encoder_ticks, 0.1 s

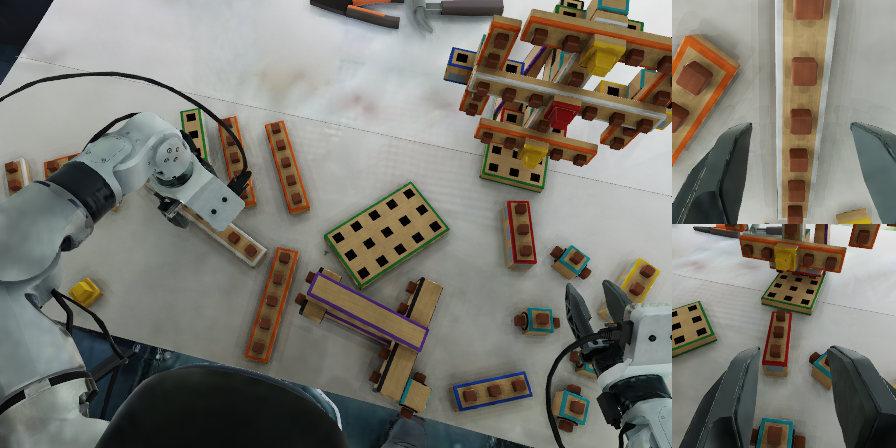R joints -33 -107 83 -15 96 -44 11, 296 -279 142, 90 29 -32, 30 -95 -1, 39. L joints -89 62 -98 31 -13 -13 -68, 324 225 43, -1 -5 -100, -91 40 -1, 55. Camera 90 -33 687, 37 9 -92, 24 -97 0
1671,828,2990,1876,3136,1551,2179,39,1033,2753,937,2402,1894,1905,1270,55

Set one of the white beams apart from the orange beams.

1671,828,2990,1876,3136,1551,2179,39,1044,2734,927,2415,1914,1916,1286,56
